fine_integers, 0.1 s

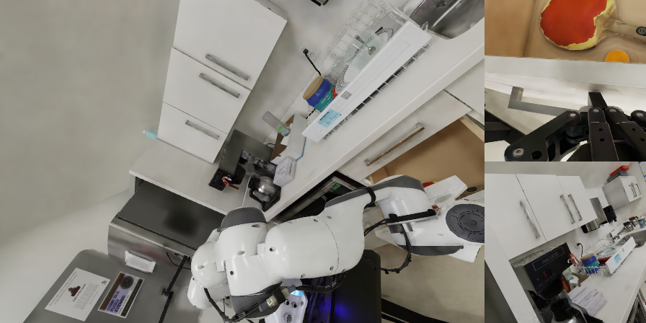R 338 -411 -236, 40 46 -79, 41 -86 -29, 0. Camera -12 -769 512, 50 85 -16, 31 -34 -89
33811,-41124,-23567,-26055,-4607,-6958,47

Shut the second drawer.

39776,-38711,-23790,-26442,-4341,-7659,52
